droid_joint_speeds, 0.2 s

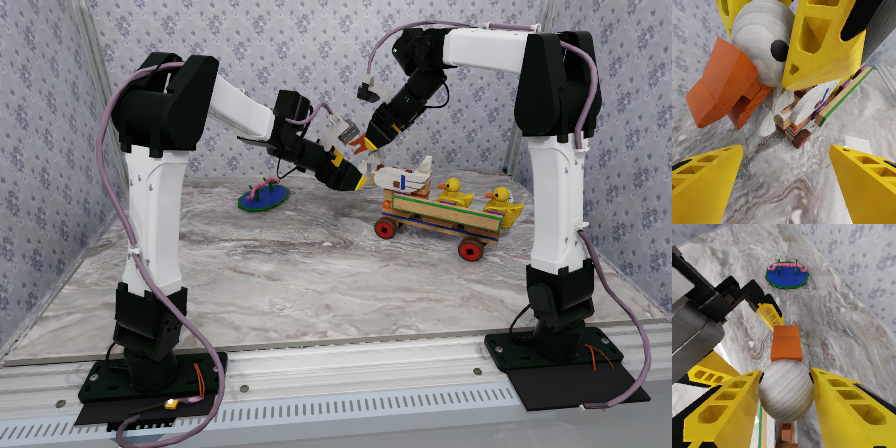R joints 20 108 106 -58 -21 -30, 412 -83 221, 32 51 -80, 84 -54 -1, 47. L joints -29 109 76 -4 41 26, 388 -31 157, 21 -86 -47, -97 -25 1, 87. Camera -441 78 510, 86 -8 -50, -9 -100 0

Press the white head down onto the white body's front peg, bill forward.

[-0.01, 0.00, 0.01, -0.01, 0.00, -0.01, 0.96, 0.00, 0.00, -0.01, -0.02, -0.01, -0.03, 0.06]
